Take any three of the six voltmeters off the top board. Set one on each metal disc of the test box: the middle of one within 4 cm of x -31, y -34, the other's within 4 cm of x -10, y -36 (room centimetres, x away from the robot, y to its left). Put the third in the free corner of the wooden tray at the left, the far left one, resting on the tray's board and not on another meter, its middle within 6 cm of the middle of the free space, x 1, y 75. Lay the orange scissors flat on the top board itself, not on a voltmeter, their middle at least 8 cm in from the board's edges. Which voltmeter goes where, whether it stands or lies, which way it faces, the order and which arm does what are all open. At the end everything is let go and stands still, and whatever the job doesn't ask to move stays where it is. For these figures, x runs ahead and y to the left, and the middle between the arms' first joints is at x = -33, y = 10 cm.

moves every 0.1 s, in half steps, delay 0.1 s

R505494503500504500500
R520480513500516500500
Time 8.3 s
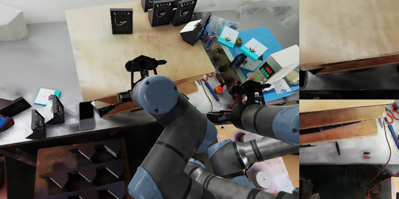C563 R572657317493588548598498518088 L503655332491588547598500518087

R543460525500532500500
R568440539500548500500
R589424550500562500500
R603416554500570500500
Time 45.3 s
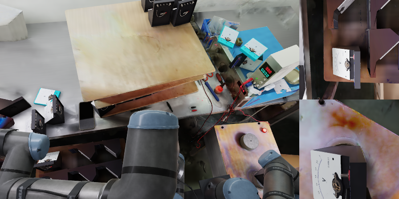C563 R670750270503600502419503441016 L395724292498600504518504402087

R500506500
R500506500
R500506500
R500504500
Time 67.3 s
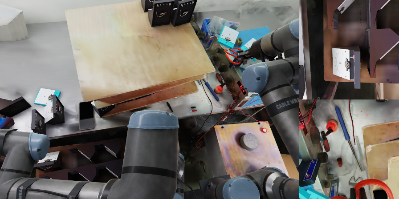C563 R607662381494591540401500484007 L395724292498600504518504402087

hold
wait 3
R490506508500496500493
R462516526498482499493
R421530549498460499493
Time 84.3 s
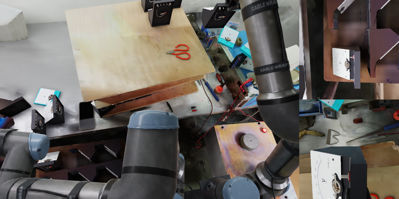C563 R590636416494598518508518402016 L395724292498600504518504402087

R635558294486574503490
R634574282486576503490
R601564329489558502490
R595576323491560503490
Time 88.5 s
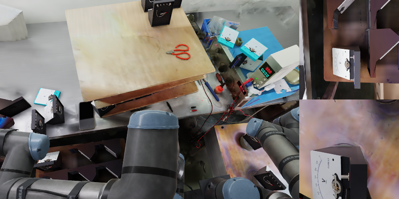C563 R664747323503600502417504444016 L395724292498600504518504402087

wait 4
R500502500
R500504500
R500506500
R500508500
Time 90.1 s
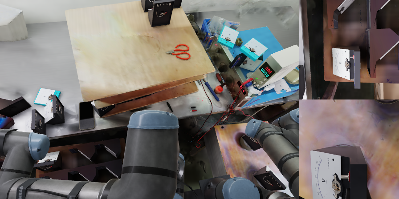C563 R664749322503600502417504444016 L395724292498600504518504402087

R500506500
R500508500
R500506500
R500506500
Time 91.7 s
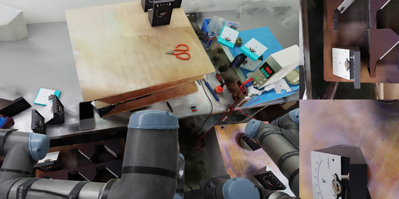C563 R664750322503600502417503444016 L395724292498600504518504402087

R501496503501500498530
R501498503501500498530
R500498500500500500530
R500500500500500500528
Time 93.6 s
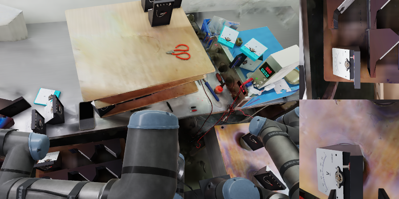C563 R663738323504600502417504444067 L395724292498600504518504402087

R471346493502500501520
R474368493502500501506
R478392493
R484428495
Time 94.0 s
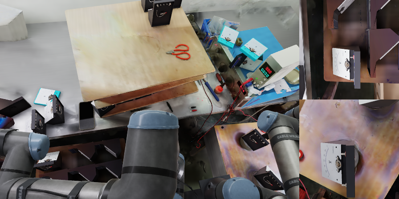C563 R660721322503600502417504444088 L395724292498600504518504402087

R491456496
R494476498
R496488500
R497494501
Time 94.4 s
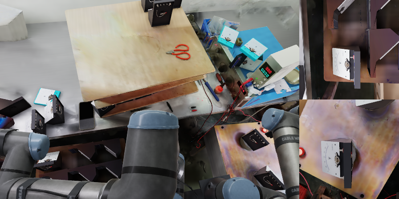C563 R659715321503600502417504444088 L395724292498600504518504402087

hold
hold
R502504501
R502504501
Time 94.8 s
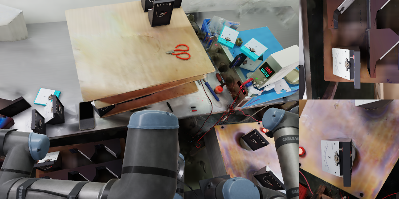C563 R659714321503600503417504444088 L395724292498600504518504402087

R502504501
R502504501
R501504498
hold
hold
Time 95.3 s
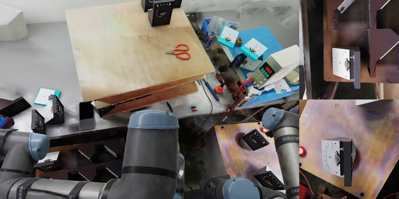C563 R659715322503600503417504444088 L395724292498600504518504402087

hold
hold
hold
hold
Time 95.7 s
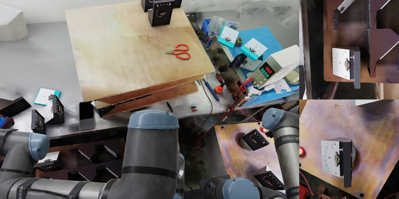C563 R659715321503600503417504444088 L395724292498600504518504402087

hold
hold
hold
hold
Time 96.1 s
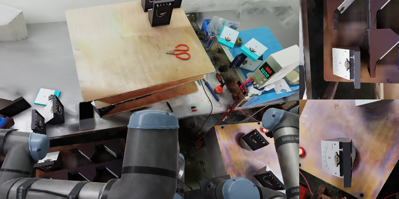C563 R659715321503600502417504444088 L395724292498600504518504402087

hold
hold
hold
hold
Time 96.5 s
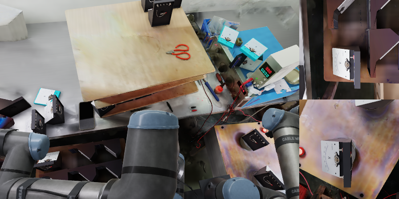C563 R659715321503600502417504444088 L395724292498600504518504402087

done
